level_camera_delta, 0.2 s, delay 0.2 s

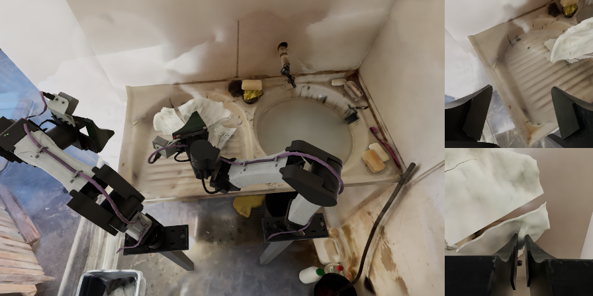R -97 635 482, -39 -4 92, 13 -99 1, 9. L -369 606 427, 44 32 84, 89 -2 -46, 87. Camera 894, -1 86 50, 100 2 0

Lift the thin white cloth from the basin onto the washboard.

R508518498496502499491
